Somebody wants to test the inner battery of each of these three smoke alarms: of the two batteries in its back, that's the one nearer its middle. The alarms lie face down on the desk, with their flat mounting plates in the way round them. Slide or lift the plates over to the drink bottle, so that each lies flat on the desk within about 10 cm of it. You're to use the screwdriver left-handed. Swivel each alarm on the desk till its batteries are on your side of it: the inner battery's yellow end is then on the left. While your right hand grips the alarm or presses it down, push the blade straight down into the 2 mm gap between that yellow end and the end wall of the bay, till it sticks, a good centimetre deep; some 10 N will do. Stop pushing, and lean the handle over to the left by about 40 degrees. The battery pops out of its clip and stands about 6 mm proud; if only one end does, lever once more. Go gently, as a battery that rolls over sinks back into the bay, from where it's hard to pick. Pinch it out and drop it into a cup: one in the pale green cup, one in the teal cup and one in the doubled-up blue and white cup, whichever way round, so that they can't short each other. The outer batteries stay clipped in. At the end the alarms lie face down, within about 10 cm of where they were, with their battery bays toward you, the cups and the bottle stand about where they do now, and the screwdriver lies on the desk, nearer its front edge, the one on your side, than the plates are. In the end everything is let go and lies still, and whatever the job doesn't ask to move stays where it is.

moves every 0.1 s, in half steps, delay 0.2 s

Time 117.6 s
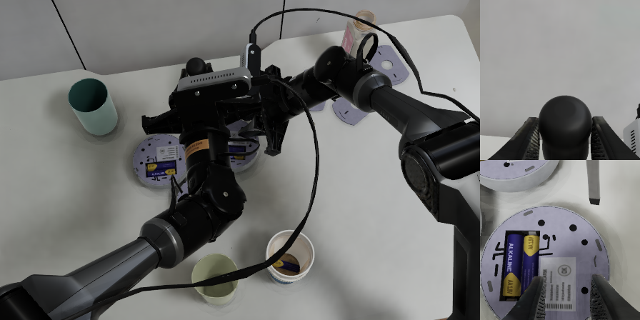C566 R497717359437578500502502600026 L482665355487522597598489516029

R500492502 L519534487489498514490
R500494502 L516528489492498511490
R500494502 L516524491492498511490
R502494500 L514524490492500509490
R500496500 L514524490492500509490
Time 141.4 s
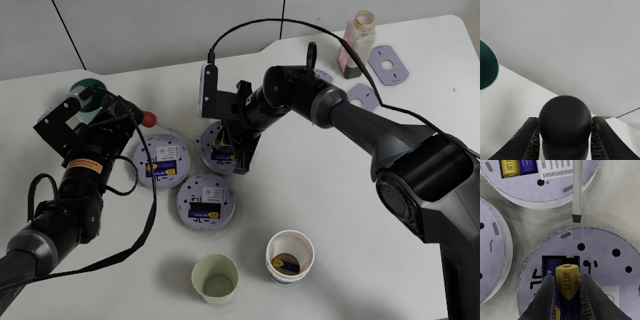C566 R488718350455589501503500600013 L447683351508539592576438520029

L504494503
L504494503
L504494503
L504494503
L502494502
hold
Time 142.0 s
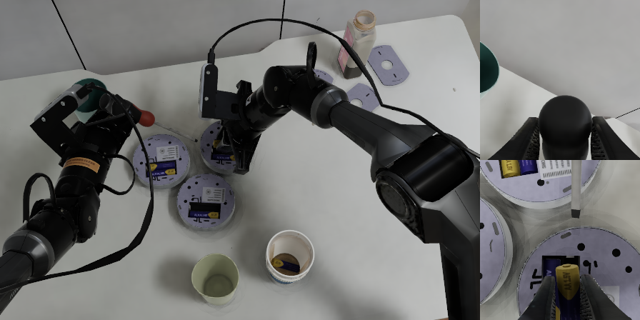C566 R488718350455589501503500600013 L447683351509539592576438519029

hold
hold
hold
R499476461500498502490
R499452422
R494436393497496504490
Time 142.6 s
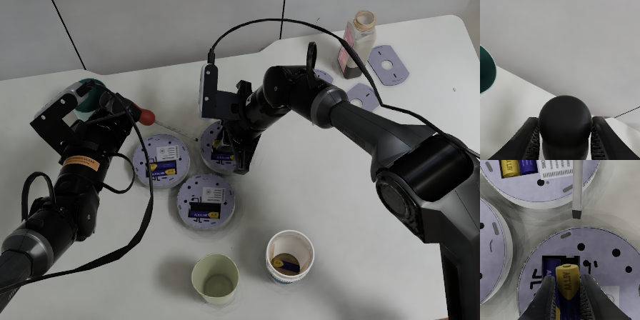C566 R488717349455589501503500600013 L447682351509539592576438519029

R491430386497496504490
R492442401499496504490
R496454412
R499462420500498502490
R499478451
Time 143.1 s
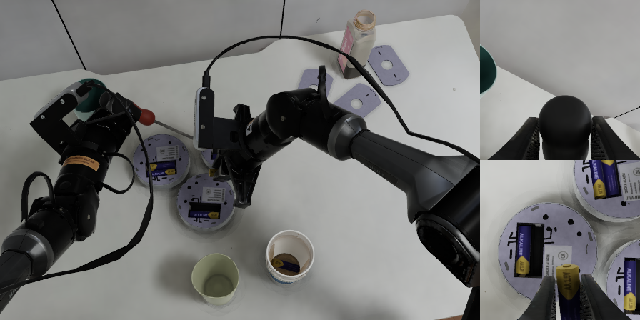C566 R487703329453588498499502600013 L447682351509539592576438519029

R497482451
R497480440500500502490
R498476424500498502490
R498484447
R496490446
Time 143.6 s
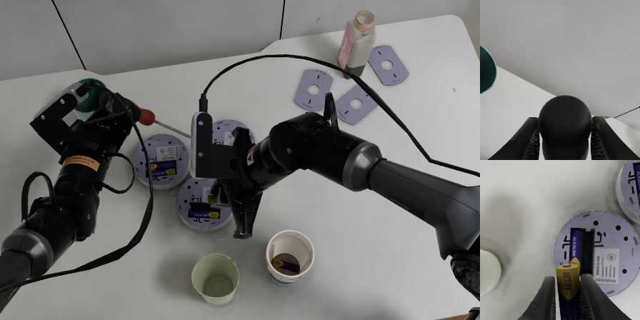C566 R487696315452588497498502600013 L447682351509539592576438519029

R496494436502500502490
R495496428
R496498446501500504490
R498508459
R497516465502500502490
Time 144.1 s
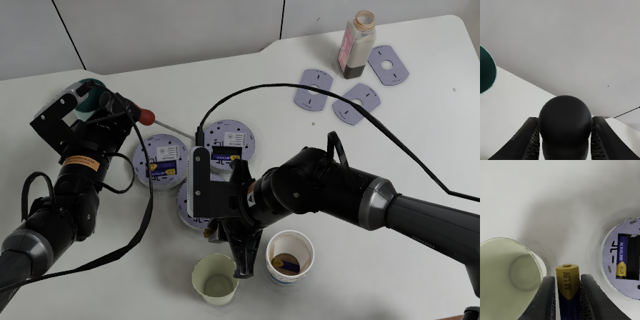C566 R486693301452587496496502600013 L447682351509539592576438519029

R496518467
R495518471
R496514479502500502490
R497512483
R497510485
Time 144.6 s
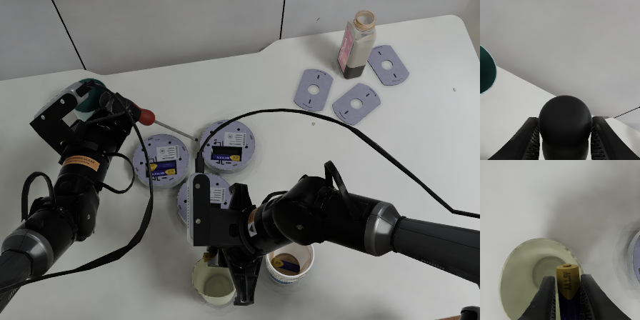C566 R486695293451587496495502600013 L447682351509539592576438519029

R497510485
R497510485
R496510487
R497508493
R498506498
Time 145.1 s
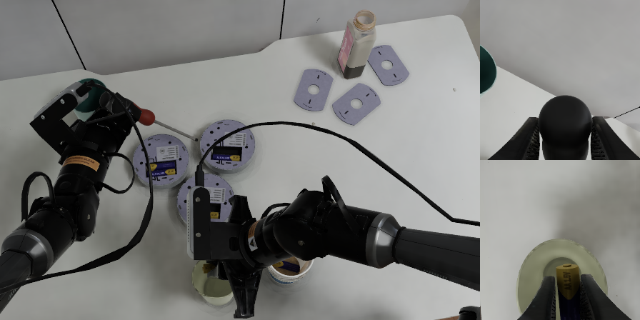C566 R486696289450587496495502600013 L447682351509539592576438519029

R498506502
R498504502
R498504502
R498504502
R500504502
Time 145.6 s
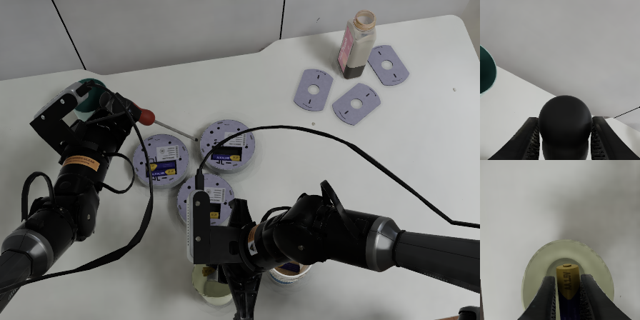C566 R486697289450587496495502600013 L447682351509539592576438519029

hold
hold
hold
hold
R498510500
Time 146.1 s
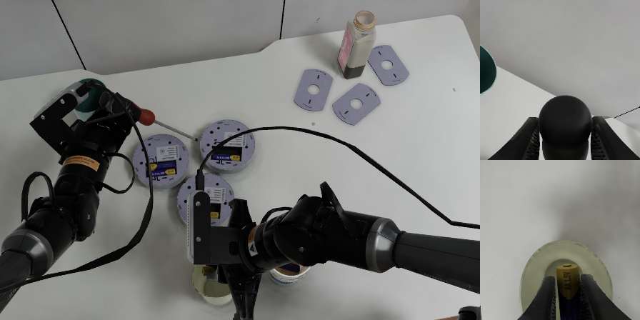C566 R486697289450586497495501600013 L447682351509539592576438519029

R498516500
R496520499
R496522499
R494522497
R494522497
R496518497
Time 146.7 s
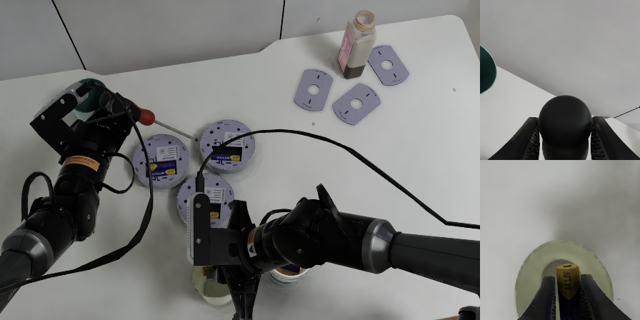C566 R486700289450586498496500600013 L447682351509539592576438519029

R498512498
R498508498
R498506498498498500515
R498506498498498500515
R498504498498498500510
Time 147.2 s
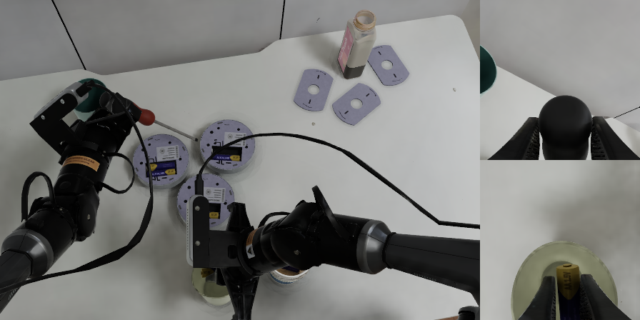C566 R485702289450586497495500600015 L447682351509539592576438519029

hold
hold
hold
hold
hold
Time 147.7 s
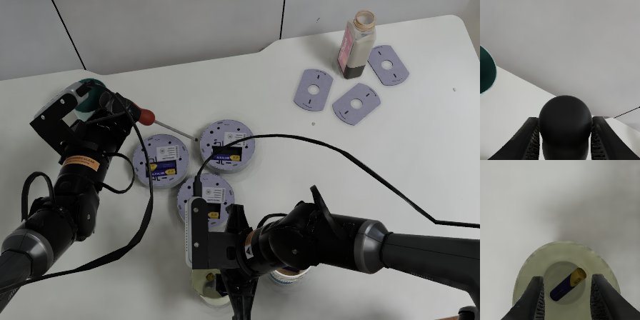C566 R485702288450586496494501600026 L447682351509539592576438519029

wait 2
R500476500
R500452500
R492450529500500502500
R485458558501500504500
R480472575501498506500
R477494579501498506500
R475508579499496506500
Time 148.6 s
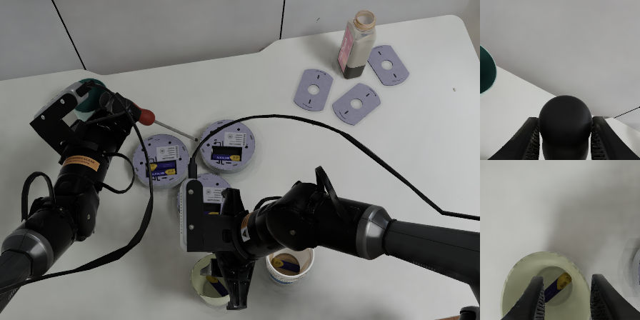C566 R483696294449586496494502600026 L447682351509539592576438519029

R474514581499496506500
R481510557
R481512555499498504500 L492494490500498508490
R480516563499498506500 L484488479501496518490
R476520573499498506500 L477486469499494524490
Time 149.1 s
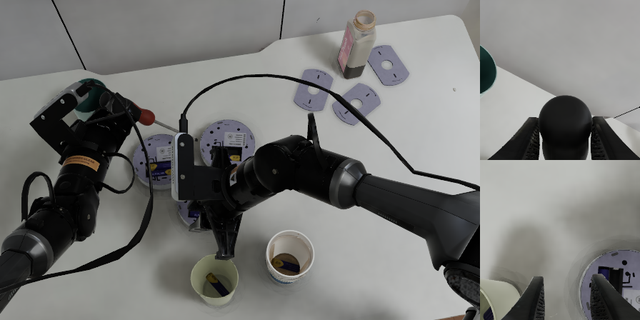C566 R478698310446584494493502600026 L447682351509539592576438519029

R483514558 L483498472496494520490
R483516556501498504500 L488504467494496519490
R480518561499496506500 L489502463494496523490
R474522570499496506500 L487498459495496528490
R483516556 L490502468496496522490
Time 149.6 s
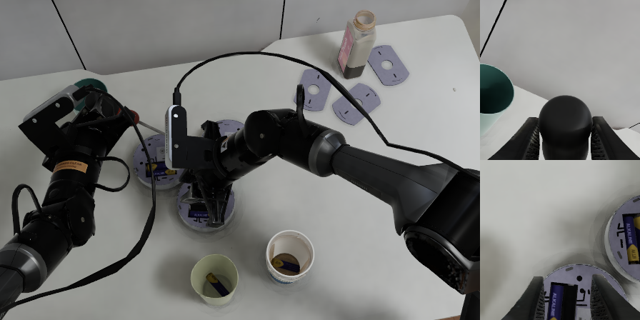C566 R473703323443582494492502600026 L443677347501537593583447521029

R483518556499498506500 L494500466496496520490
R481522559499498506500 L495494464498494522490
R477526569499496506500 L495490460497494528490
R484518554 L494496468498494522490
R486520552499498504500 L505500474498494522490
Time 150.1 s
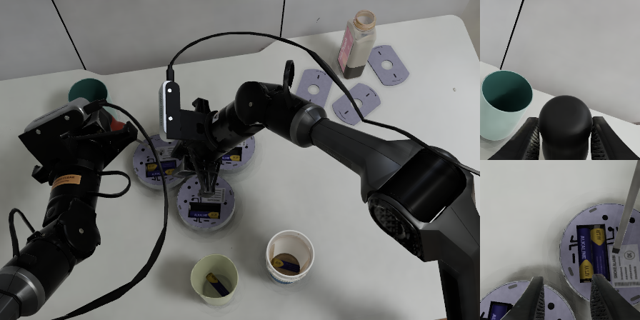C566 R469709337440580493491502600026 L442673341494538592589460522029

R483524558499498506500 L521504477497494524490
R480528563499498506500 L526502479497494528490
R484524550 L519504483496494522490
R493510527 L527508497497492524490
R498498510 L536514505497492528490
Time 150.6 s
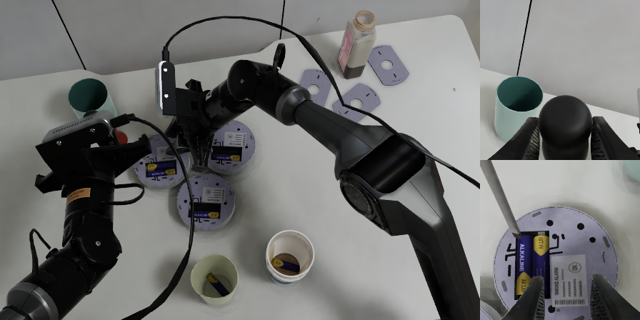C566 R465716349438578492490502599026 L445671336485535592593474525029

R500492502 L539516507496494530490
R500492500 L526516505496496522490
R502494500 L519516506497496518490
R502496498 L517516505497496516490
R502496500 L519516506497496518490
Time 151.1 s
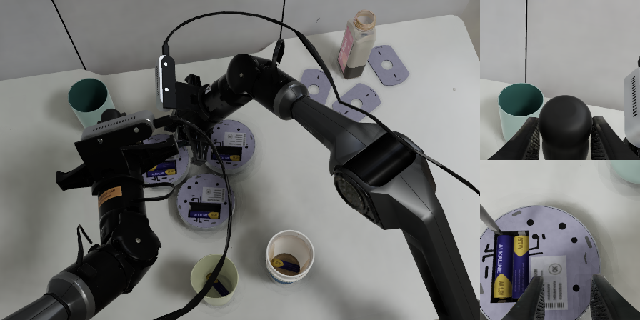C566 R464717352437577492490502599026 L451671337477533592595489528029

L517516505497496518490
L517516505497496516490
L517516505497498516490
L517514505497498516490
L512514502498498512490
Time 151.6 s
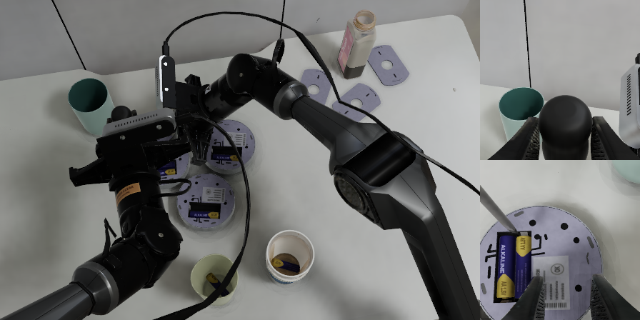C566 R464717352437577491490503599026 L455672339472531591595497530029

L506512499499498508490
L504512499
L504512499
L504512499
L505514497
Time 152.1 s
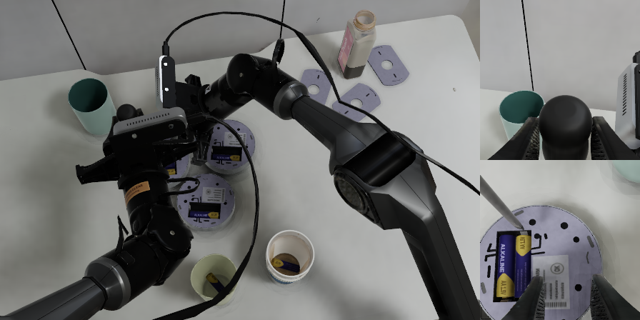C566 R464717352437578491490503599026 L456672340470529591595501531029

L502510498
L500506498
L500504500
L500502500
hold
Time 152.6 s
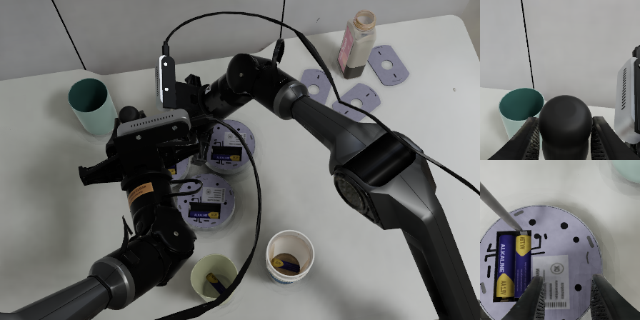C566 R464717352437578491490503599026 L457673340470530591595502531029

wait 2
R495516495506498503500 L499506504494500499490
R491530492508496501500 L500510508490500498490
R491538492508496501500 L500512512489500496490
R491530494506500501500 L502512511491500496490
R491534492 L500510508493500497490
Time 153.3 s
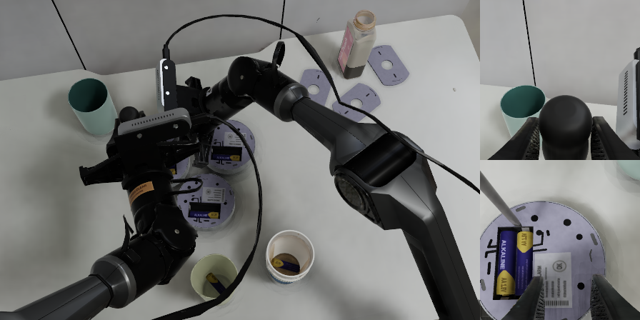C566 R465718351437578492488501599026 L457674340469532590595503532029

R493536493 L501506504
R495532495 L501504504
R497532493 L499504504
R497534493 L499506506
R497536493 L497506506
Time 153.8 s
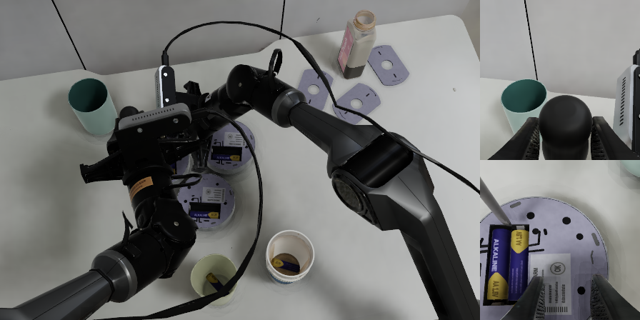C566 R464722351437577494488498599026 L456675340468535588595504532029

R497530493 L497506504
R497524493 L497508504
R497520493 L495510503
R497518493 L495510503
R497518493 L498510502
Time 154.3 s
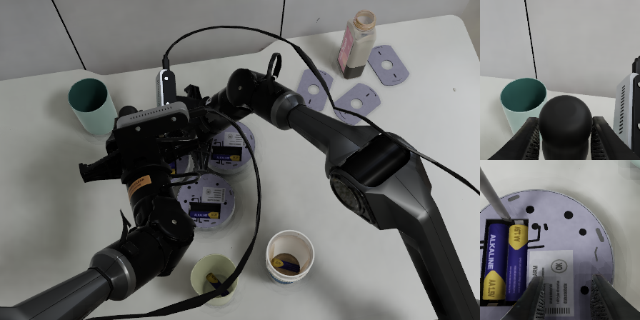C566 R464724351437577494488498599026 L456676341469535588595503533029

R499516494 L498510500
R499514494 L498508500
R501514494 L498508500
R501512494 L498508500
R501512494 L500506500
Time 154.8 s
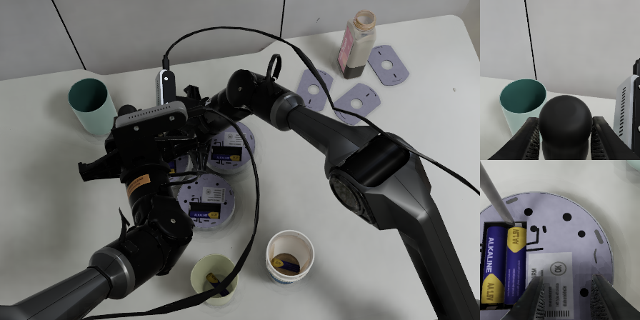C566 R463724351436577494489498599026 L456676341469535588595503532029

R503512496
R503510496
R503510496
R503510496
R503508496
R503508496
R501508496
R501506496
R501506496
R500506498
R500506498
R500506498
R500504498
R500506498
R500506498
R500506498
R500506498
R500506498 L498500500
R500506498 L496502499
R500504498 L496502499
R500506498 L496502501
R500506498 L496502501
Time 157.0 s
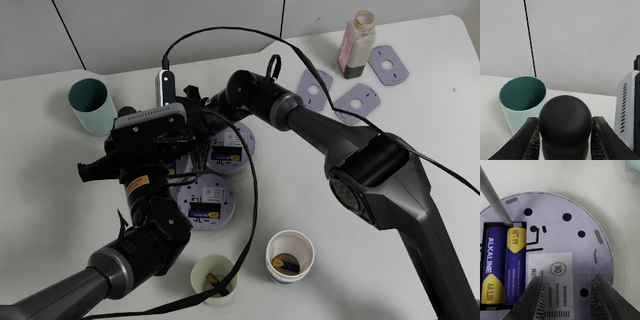C566 R463724351436577494489498599026 L455677341469536588595503532029

R500506498 L496502501
R500506498 L496502501
R500504498
R500506498 L498504500
R500506498 L498508500
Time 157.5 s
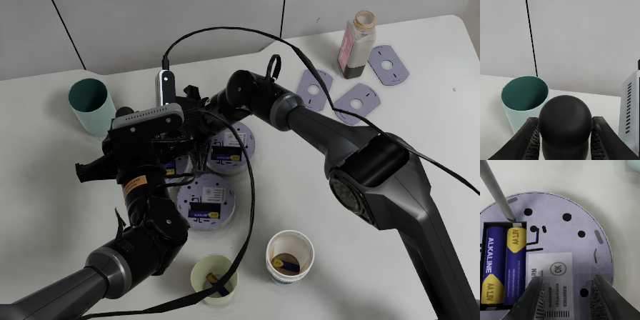C566 R463724351436577494489498599026 L454678342469536588595503532029

R500506498 L500510500
R500504498 L500510500
R500506498 L500510500
R500506498 L498512500
R500506498 L498508500
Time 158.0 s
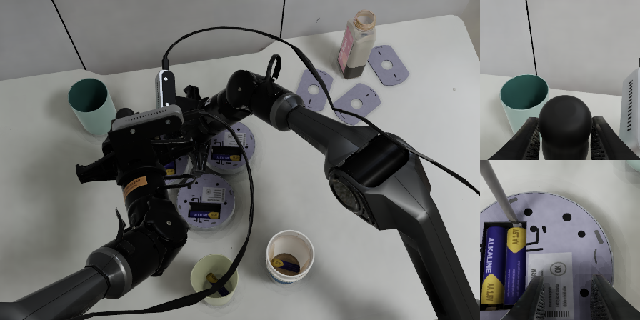C566 R463724351436577494489498599026 L454679342470536588595503532029

R500506498 L498504500
R500506498 L498504500
R500504498 L498504500
R500504498 L498504500
R500506498 L500504500
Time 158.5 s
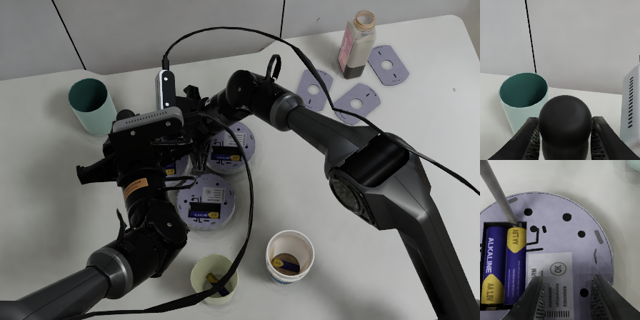C566 R463724351436577494489498599026 L454680342470536588595503531029

R500506498
R500504498
R500504498
R500506498
R500506498
R500506498
R500504498
R500506498 L500508502
R500506498 L500516502497500504490
R500506498 L502514502
R500506498 L504518501
R500506498 L504524501493502503490
R502506498 L504524499493502503490
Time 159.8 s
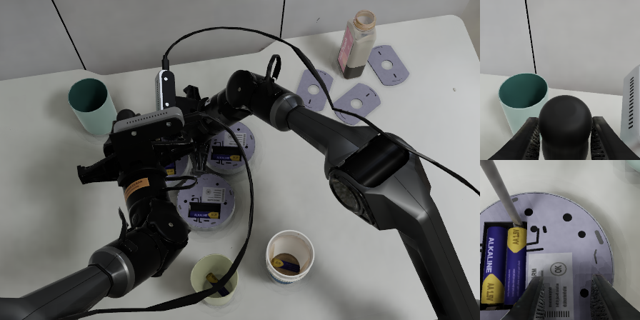C566 R463724351436576494489498599026 L454680342469535589595503532029

R502506498 L504526499493502505490
R502506498 L507530497491502504490
R502504498 L503528496491500504490
R502504498 L503524496491500502490
R502506498 L501524494491500502490
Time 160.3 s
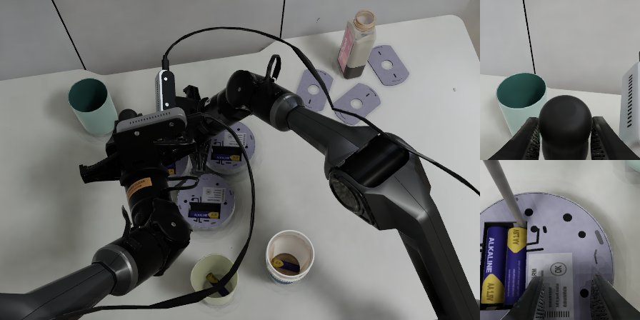C566 R463724351436576494489498599026 L455681343469535589595504531029

R502504498 L501522494493502503490
R500504498 L501522494493502503490
R500504498 L501522494493502503490
R502504498 L501520494494500501490
R502504498 L501518494494500501490
R500504498 L501516494494502501490
R502504498 L501514496
R500504498 L501514496
R502504498 L499510496
R502504498 L499508496
R502504498 L498506498
R502504500 L500506498
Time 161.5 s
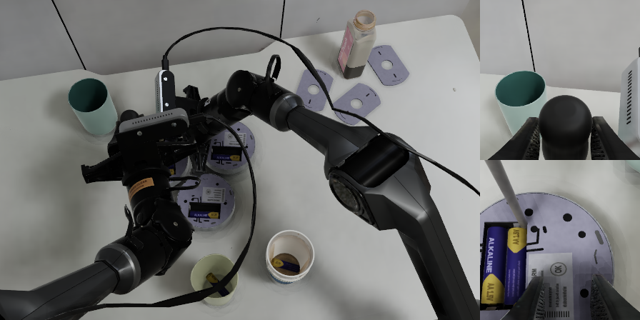C566 R463724351436576494489498599026 L455682343469535588595505531029

R502504500 L500504500
R502504500 L490500498501500494490
R502504500 L480498498503498486490
R502504500 L470496496504498478490
R502504500 L462494495505498472490
R502504500 L458494496506498471490
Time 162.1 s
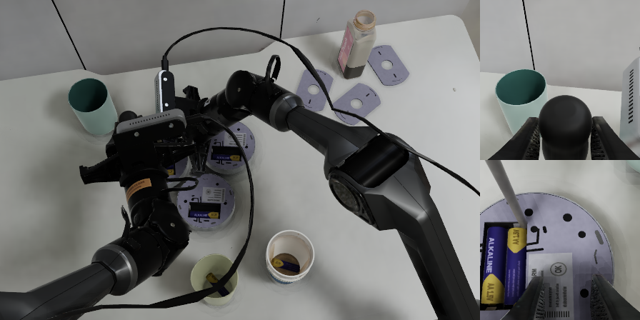C566 R463724351436576494489498599026 L454682342470536589595503531029

R504504501 L458492496506500471490
R504504501 L460492496508500471490
R504506501 L460494494508500471490
R506506503 L460494494510500471490
R506506501 L462494497510500471490
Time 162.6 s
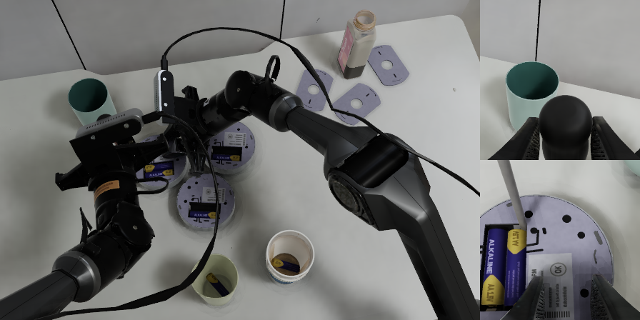C566 R462724351435576494489498599026 L445683341476539589594485532029

R508508501 L466494498510500471490
R509510504 L467496500510500471490
R509510504 L467496500509500473490
R512510502 L469498500507502473490
R513512505 L469502500507504473490
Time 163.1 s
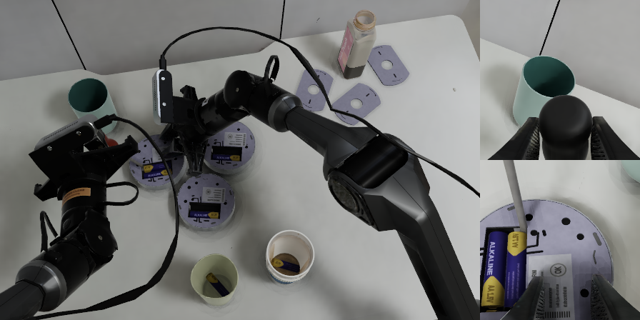C566 R461723350434575494489498599026 L437685339482541589588466534029

R513514505 L471504501508504471490
R515516505 L483498503506504479490
R517518505 L487498504508506481490
R519518506 L489496504507506483490
R519518506 L491498504507506483490
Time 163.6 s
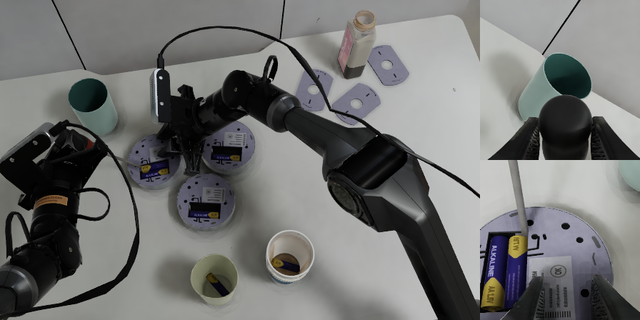C566 R460722350434575494489498599026 L429689338487542590580451534029

R519518506 L497498506505506487490
R519518506 L499496506506506489490
R514504511 L497490507507508495490
R511504508 L494484509509508496490
R511502508 L494482511511510498490
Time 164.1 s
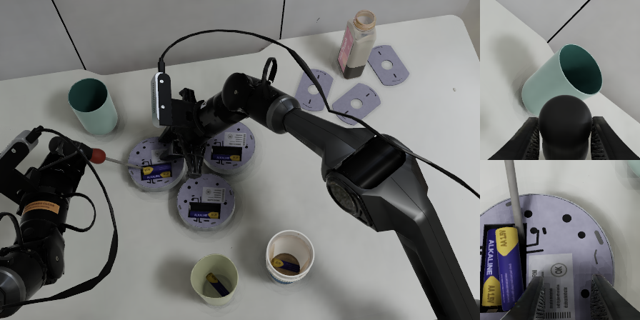C566 R461724350435576494489499599026 L426693337492545589571440537029

R511504506 L498478512512510502490
R509504506 L502474513513510507490
R509502508 L506470513513510509490
R511504506 L505470515510510510490
R509502506 L505470515510508510490
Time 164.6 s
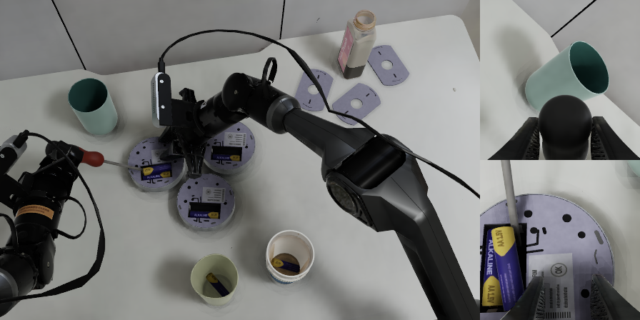C566 R461724350435576494489499599026 L424695336494545589567435537029

R509504506 L505470515510508510490
R509502506 L506472513510508510490
R511502506 L504474513509506508490
R511504506 L502478511507504505490
R509504506 L500482508506502501490
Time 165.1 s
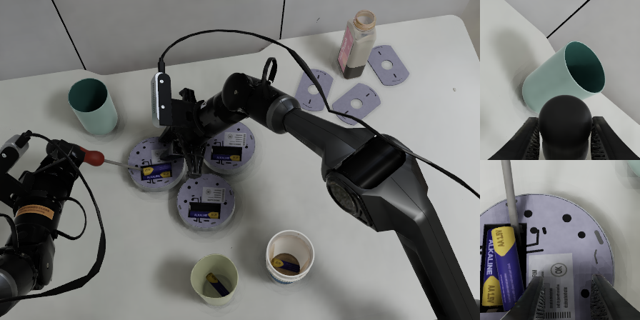C566 R461724350435576494489499599026 L425694337496544590570437534029

R509504506 L497484506
R511502506 L497486506
R511502506 L497488504
R509504506 L497490504
R509502506 L497490504
